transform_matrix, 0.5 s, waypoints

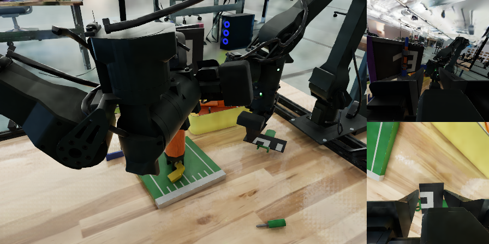R 27 -242 47, 0 7 -100, 56 -83 -6, 51. L -46 -35 288, 66 -75 1, -73 -64 23, 29. Camera -391 168 452, 75 -37 -55, -45 -89 0
right matrix: 0.828 0.561 -0.005 0.027 0.560 -0.825 0.075 -0.242 0.038 -0.064 -0.997 0.047; gripper: 0.051
left matrix: 0.168 -0.732 0.661 -0.046 0.163 -0.640 -0.751 -0.035 0.972 0.234 0.012 0.288; gripper: 0.029

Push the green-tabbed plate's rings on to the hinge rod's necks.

right matrix: 0.902 0.276 0.333 0.005 0.125 -0.903 0.410 -0.148 0.414 -0.328 -0.849 0.122; gripper: 0.009
left matrix: 0.644 -0.598 0.477 -0.115 0.042 -0.595 -0.802 -0.029 0.764 0.536 -0.358 0.180; gripper: 0.030
